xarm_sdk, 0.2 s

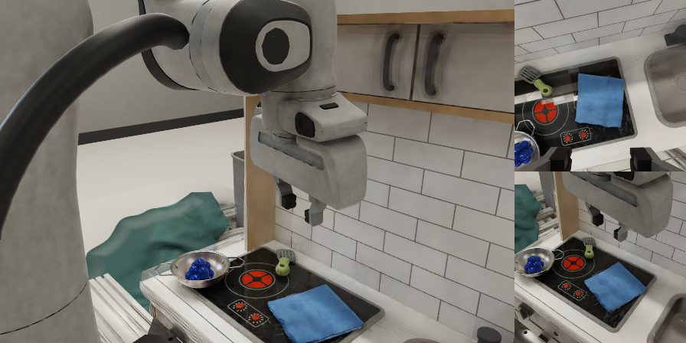R 332 4 181, 6 -1 -100, -22 -98 -1, 44. Camera -49 -335 398, 64 70 -32, 74 -67 0
arm.set_servo_cartesian([331.9, 3.7, 181.2, -179.7, -3.6, -12.7])
arm.set_gripper_position(476)

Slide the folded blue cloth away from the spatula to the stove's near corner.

arm.set_servo_cartesian([335.6, 5.6, 136.3, -179.6, -3.3, -15.4])
arm.set_gripper_position(477)
